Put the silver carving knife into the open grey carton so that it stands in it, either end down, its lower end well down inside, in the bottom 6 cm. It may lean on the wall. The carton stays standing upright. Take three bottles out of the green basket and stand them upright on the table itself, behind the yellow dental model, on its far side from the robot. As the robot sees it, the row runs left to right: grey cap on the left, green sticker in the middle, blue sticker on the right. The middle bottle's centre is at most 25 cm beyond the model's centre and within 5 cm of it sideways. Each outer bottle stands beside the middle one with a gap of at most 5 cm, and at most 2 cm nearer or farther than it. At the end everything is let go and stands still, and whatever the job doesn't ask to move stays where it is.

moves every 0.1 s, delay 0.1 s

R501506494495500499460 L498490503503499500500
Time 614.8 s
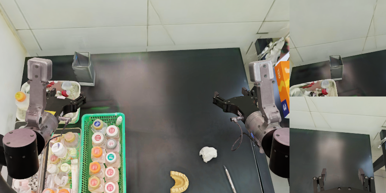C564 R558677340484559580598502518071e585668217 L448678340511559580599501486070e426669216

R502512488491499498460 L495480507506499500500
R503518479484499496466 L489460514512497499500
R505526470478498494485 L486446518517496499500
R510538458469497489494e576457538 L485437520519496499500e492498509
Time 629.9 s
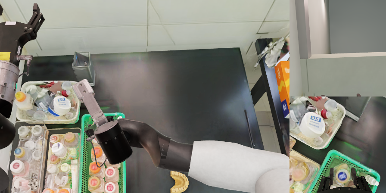C564 R464710330471582549586500551038e560646278 L433617360500498600600500500070e424668232

hold
R500500500500500500462
R500500500500500500462
R500500500500500500473
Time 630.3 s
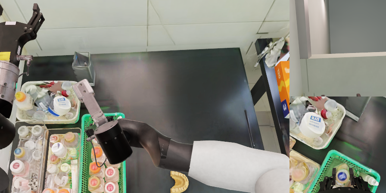C564 R464710330471582549586500551028e560646278 L433617360500498600600500500070e424668232

R500500500500500500473
R500500500500500500473
R500490500
R500479500
R499463501
R499453502
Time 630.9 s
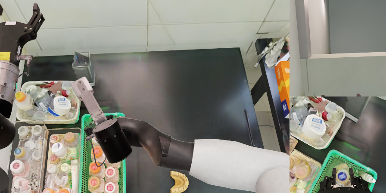C564 R465704330471583549586500550028e561645279 L433617360500498600600500500070e424668232

R504449503
R509449503
R529466504
R545482504
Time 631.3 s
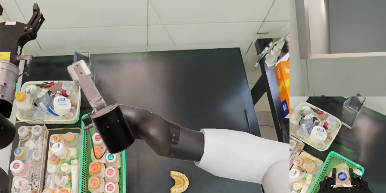C564 R468686330471582549586501551028e566641281 L433617360500498600600500500070e424668232

R562496505
R566500503e563490489
R569502503e565486483
R569501504
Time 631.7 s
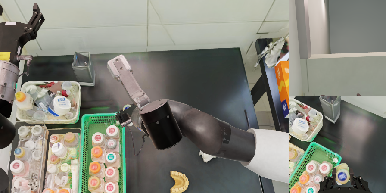C564 R492684331470582549586501551028e588639278 L433617360500498600600500500070e424668232

R569500504
R570501503
R570503504
R570505503
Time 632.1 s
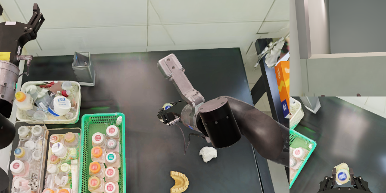C564 R519685332470582549586501551028e610632266 L433617360500498600600500500070e424668232

R559521502e531489463
R547535502e519498470
R526549497
R513552498
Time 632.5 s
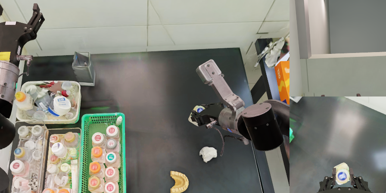C564 R540694333470581550586500551028e622627253 L433617360500498600600500500070e424668232

R502541496
R501527497
R500516499
R500514499
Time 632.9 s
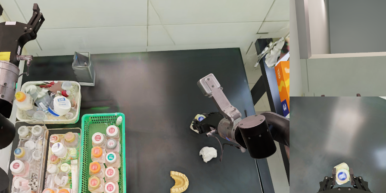C564 R542708332471582549586500551028e621631252 L433617360500498600600500500070e424668232

R499507500
R499503500
hold
hold
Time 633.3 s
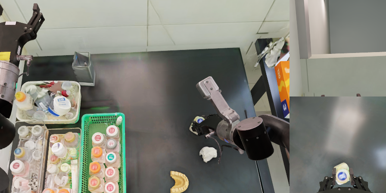C564 R542710332471582549586500551028e620632252 L433617360500498600600500500070e424668232

hold
R500500500500500500514
R500500500500500500512
R501500500500500500510
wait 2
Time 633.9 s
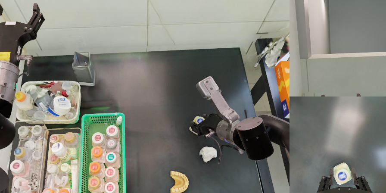C564 R542711332471582549586500551038e620632252 L433617360500498600600500500070e424668232

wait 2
R500491500
R500481500
R491470497
R483465494
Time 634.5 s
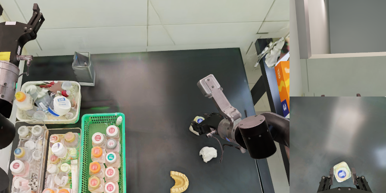C564 R542706332471582549587500550038e621631252 L433617360500498600600500500070e424668232

R464475485501498500500
R451488479501497500500
R440497470500496502500
R438500468500496501500e467536510
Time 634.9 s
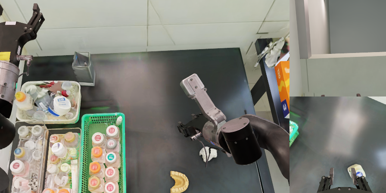C564 R528698326472582550586499551038e616635256 L433617360500498600600500500070e424668232

R437500467499496501500e460539509
R436500466499497502500
R437500467499497502500
R437501466498496502500
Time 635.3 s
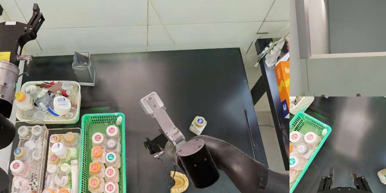C564 R504698314470582549584499554038e600648260 L433617360500498600600500500070e424668232

R443500471499497501500
R448500473499497500500
R462501480e465516496
R475500486e477512493
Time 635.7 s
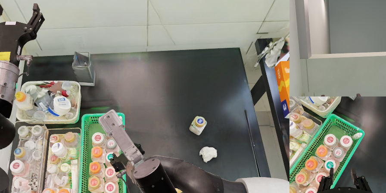C564 R483698304468582547582499557038e583657263 L433617360500498600600500500070e424668232

R489501493
R496500497
hold
hold
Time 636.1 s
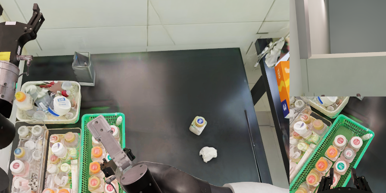C564 R478699302467582547582500557038e577659261 L433617360500498600600500500070e424668232

hold
R496507504
R493515508
R495519507
R497520505
R499519502
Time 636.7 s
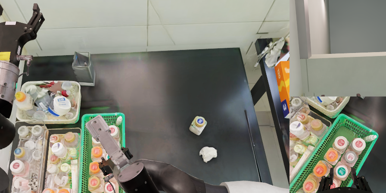C564 R476705304467582547582500558038e576659261 L433617360500498600600500500070e424668232

R500517500
R500510499e501504493
R501504500e501504494
hold
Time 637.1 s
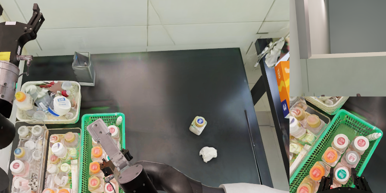C564 R476710304467582547582499558038e576660260 L433617360500498600600500500070e424668232

hold
hold
R500500500500500501462
R500500500500500501462
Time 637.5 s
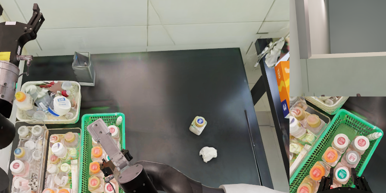C564 R476710304467582547582500558038e576660260 L433617360500498600600500500070e424668232

R501500500500500500470
R500500500500500500470
R500500500500500500470
R500490500
R500481500501500501490
R499466501503500502490
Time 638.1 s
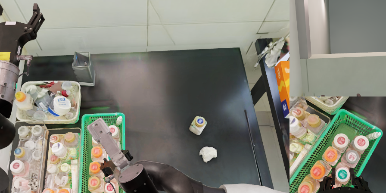C564 R477708304467582547582500557030e576660260 L433617360500498600600500500070e424668232

R499456501503499502490
R500450504505499504490e500503496
R502449506507500506490e502503494
R518466510504500504490
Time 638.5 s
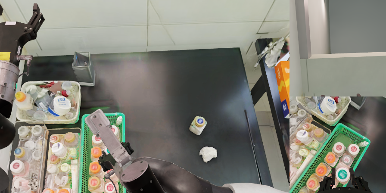C564 R477691305464578551582499558030e577660260 L433617360500498600600500500070e424668232

R533481518
R547492529500501499490
R553497533499501499490
R558499535499501498490
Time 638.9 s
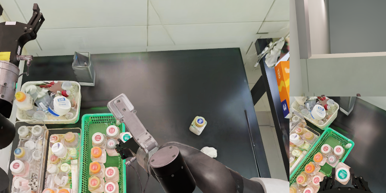C564 R491685312462577551581501559030e589656259 L433617360500498600600500500070e424668232

R559499535e549466500
R558502534499501498490e546464497
R559506536499502497490
R546523529499502497490
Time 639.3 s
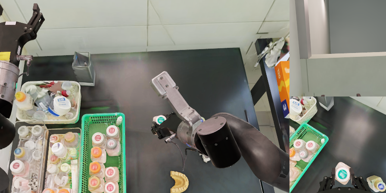C564 R514686324464580548581501559030e607644258 L433617360500498600600500500070e424668232

R535538521
R518547507498500499490
R509548501497500498490
R501536498
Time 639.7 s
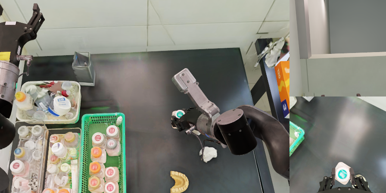C564 R526701332466581548582500558030e613641255 L433617360500498600600500500070e424668232

R499523499
R499514500
R499512499
R498506499
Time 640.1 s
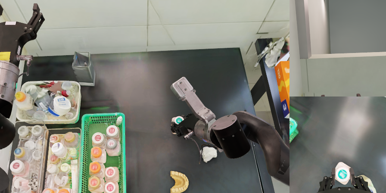C564 R526710332467582547582500558030e611642255 L433617360500498600600500500070e424668232

R498502499
hold
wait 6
R500500501500500500514
R500500500500500500509
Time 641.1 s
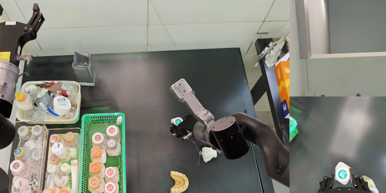C564 R526711331467582547581500558031e611643255 L433617360500498600600500500070e424668232

R500500500500500500507
hold
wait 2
R500492500
R500483500
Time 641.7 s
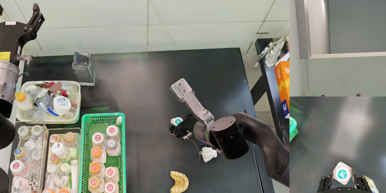C564 R526711331467582547582500558039e611643255 L433617360500498600600500500070e424668232

R494472499
R488466496
R470475489501501501500
R456486484
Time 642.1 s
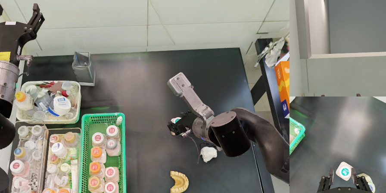C564 R523701330468582547582499557039e609643256 L433617360500498600600500500070e424668232

R444496475499501501500
R442499474
R439501471499501501500
R441502472
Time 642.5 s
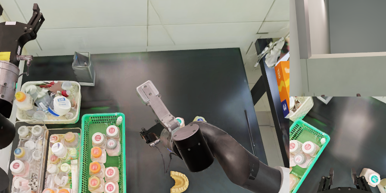C564 R502698322470582549584498554039e594653259 L433617360500498600600500500070e424668232

R446502474499501501500
R452501477
R466501483499501501500
R477501489
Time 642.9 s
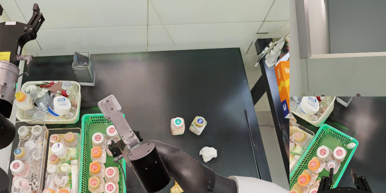C564 R482698313470582550585499552039e577660260 L433617360500498600600500500070e424668232

R491502495
R497501498
hold
hold
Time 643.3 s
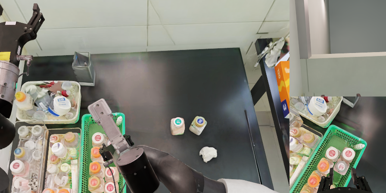C564 R478698312470582549585500552039e572661260 L433617360500498600600500500070e424668232

R498509503
R497517506
R498521505
R499521504
R500519502
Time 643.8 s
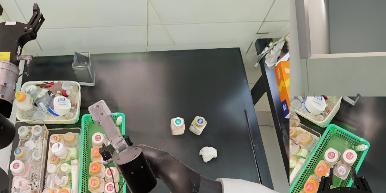C564 R476705313470581549585500552039e572661260 L433617360500498600600500500070e424668232

R501517501
R501510500
R501504499e499503495
R501501499e499503495
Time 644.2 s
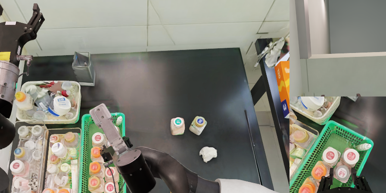C564 R477710314470581550585500552039e572661260 L433617360500498600600500500070e424668232

R500501499
hold
hold
R500500500500500500461
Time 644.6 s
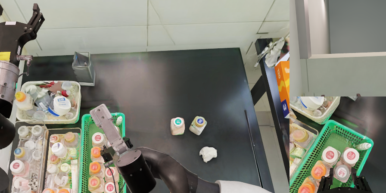C564 R477710314470582549586500552039e572662259 L433617360500498600600500500070e424668232

R500500500500500500461
R500500500500500500470
R500500500500500500470
R500500500500500500470
R500490500
R500479500
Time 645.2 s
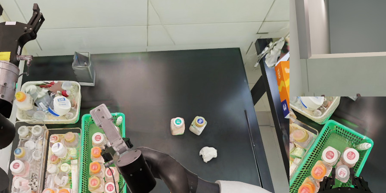C564 R477710314470582549585500552031e572662259 L433617360500498600600500500070e424668232

R499463501501500501490
R498453501502500502490
R501449504504500503490
R507450506505500504490
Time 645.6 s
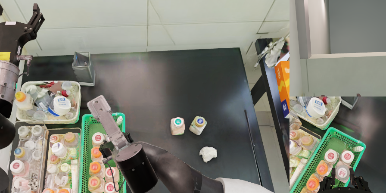C564 R478695314470581550586499552031e572662259 L433617360500498600600500500070e424668232

R525468515502500502490
R542485524
R556497532500501499490e553476511
R560502533499500499490e558470510
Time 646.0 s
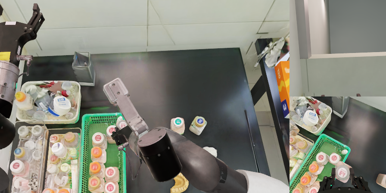C564 R489685320467580551585501552031e580659260 L433617360500498600600500500070e424668232

R555517531
R545532524500501498490
R527548511498501497490
R513553504498501497490e506499496
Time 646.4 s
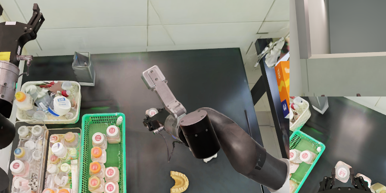C564 R508694330468580551585500553031e597651260 L433617360500498600600500500070e424668232

R503542498e501501498
R504528498
R501517499
R501514499
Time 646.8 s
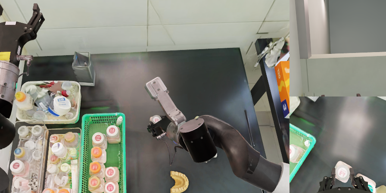C564 R510708331470581550585500552031e598651259 L433617360500498600600500500070e424668232

R500508500
R500503499
hold
hold
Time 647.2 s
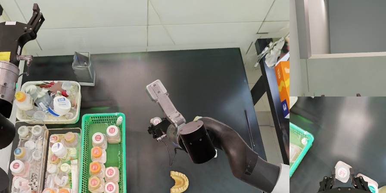C564 R510711331470582549585499552031e598651259 L433617360500498600600500500070e424668232

R499500499499500500514
R499500499499500500514
R499500500500500500512
hold
hold
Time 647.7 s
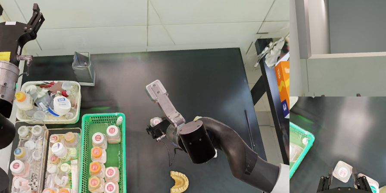C564 R510711331470582549585500552043e598651259 L433617360500498600600500500070e424668232

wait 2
R500489500
R500478500
R508459497
R518448492
